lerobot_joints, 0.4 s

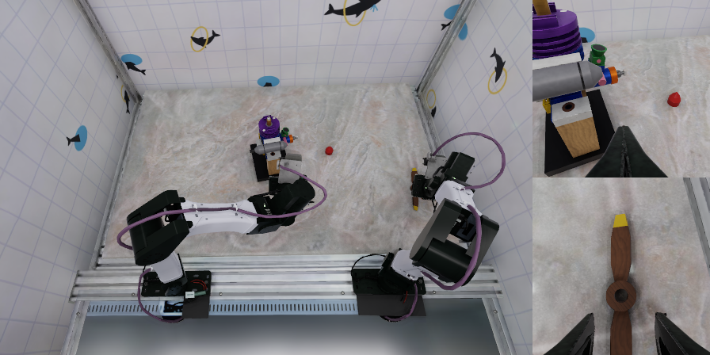R joints -32 79 38 -19 -10 -19, 281 -452 58, 52 -12 -85, -20 -98 2, 40. L joints -68 98 56 10 -55 -27, 289 -35 178, 95 -14 -29, -15 -99 1, 0. Camera -174 2 945, 49 4 -87, 0 -100 -4
{"right_j1.pos": -31.7, "right_j2.pos": 79.2, "right_j3.pos": 38.5, "right_j4.pos": -19.1, "right_j5.pos": -10.3, "right_j6.pos": -19.2, "right_grip.pos": 43, "left_j1.pos": -68.2, "left_j2.pos": 97.5, "left_j3.pos": 56.1, "left_j4.pos": 10.5, "left_j5.pos": -54.7, "left_j6.pos": -26.9, "left_grip.pos": 0}

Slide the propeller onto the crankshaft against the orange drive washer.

{"right_j1.pos": -31.1, "right_j2.pos": 83.9, "right_j3.pos": 38.1, "right_j4.pos": -14.8, "right_j5.pos": -10.3, "right_j6.pos": -18.5, "right_grip.pos": 43, "left_j1.pos": -68.2, "left_j2.pos": 97.5, "left_j3.pos": 56.1, "left_j4.pos": 10.5, "left_j5.pos": -54.7, "left_j6.pos": -26.9, "left_grip.pos": 0}
